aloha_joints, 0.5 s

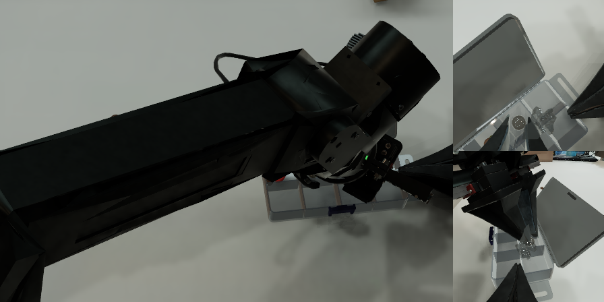R joints -8 126 67 -41 -77 -102, 354 -184 29, 9 97 -23, 100 -9 0, 0. L joints -52 137 112 -39 -9 -16, 368 -126 29, 37 -26 -89, -56 -83 1, 16. Camera 5 0 695, 49 -1 -87, -1 -100 0
[-0.910, 2.390, 1.963, -0.680, -0.160, -0.271, 0.18, -0.141, 2.200, 1.170, -0.714, -1.341, -1.785, 0.00]

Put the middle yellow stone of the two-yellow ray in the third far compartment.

[-0.872, 2.233, 1.814, -0.686, -0.158, -0.253, 0.19, -0.141, 2.209, 1.170, -0.714, -1.282, -1.789, 0.00]
